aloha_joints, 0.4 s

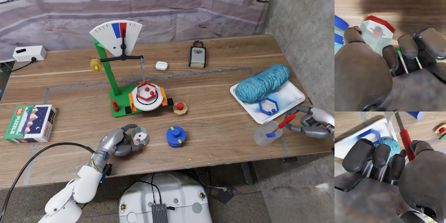R joints -113 -41 48 -106 5 22 25, 359 -462 169, 29 59 -75, -88 48 3, 12, tips -40 -154 232, -40 -175 234, -14 -136 142, 7 -136 145, 23 -141 130. L joints 75 47 26 -113 17 3 11, 424 74 31, 16 -73 -67, 98 21 1, 59, tips -43 131 233, -43 205 234, -12 139 144, 10 141 147, 28 145 133. Camera 98 -4 788, 50 -7 -86, -13 -99 0
[1.305, 0.823, 0.454, -1.979, 0.291, 0.055, 0.201, 0.62, -0.043, 0.131, 0.233, -0.043, 0.205, 0.234, -0.012, 0.139, 0.144, 0.010, 0.141, 0.147, 0.028, 0.145, 0.133, -1.970, -0.711, 0.831, -1.855, 0.084, 0.379, 0.437, 0.13, -0.040, -0.154, 0.232, -0.040, -0.175, 0.234, -0.014, -0.136, 0.142, 0.007, -0.136, 0.145, 0.023, -0.141, 0.130]

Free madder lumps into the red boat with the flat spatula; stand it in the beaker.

[1.305, 0.823, 0.454, -1.979, 0.291, 0.055, 0.201, 0.17, -0.043, 0.130, 0.233, -0.043, 0.205, 0.234, -0.012, 0.139, 0.144, 0.010, 0.141, 0.147, 0.028, 0.145, 0.133, -1.907, -0.724, 0.737, -1.738, 0.055, 0.456, 0.406, 0.00, -0.040, -0.154, 0.232, -0.040, -0.175, 0.233, -0.014, -0.136, 0.142, 0.007, -0.136, 0.145, 0.023, -0.142, 0.130]
